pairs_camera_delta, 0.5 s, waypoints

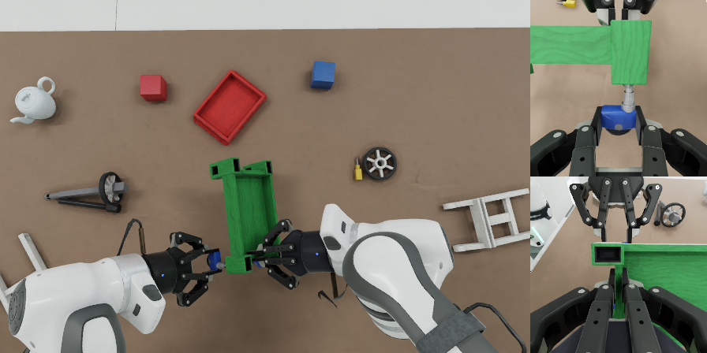R -21 157 711, -87 16 46, -12 -99 12, 9. L -105 173 736, 65 0 76, 14 98 -13, 38. Camera 873, 0 -12 -99

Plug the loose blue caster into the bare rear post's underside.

R: position x=+0 y=+0 z=+0 grip=-9 | L: position x=+5 y=-4 z=-2 rotation rx=-0.2 ry=-0.8 rz=+0.3 grip=-38
